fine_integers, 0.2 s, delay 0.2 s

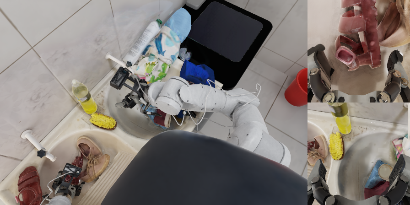R 453 -238 199, 80 13 -59, 17 -99 1, 120. L 498 157 -101, 47 -38 -80, -88 -28 -38, 102. Camera 152 -14 892, 24 -34 -91, -81 -58 0
45331,-23783,19936,-27333,-2377,-13852,12020,49774,15673,-10107,-23107,18815,-9943,10199

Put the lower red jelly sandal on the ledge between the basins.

45331,-23783,19936,-27333,-2377,-13852,12020,50216,15386,-10521,-22946,18884,-10070,6152
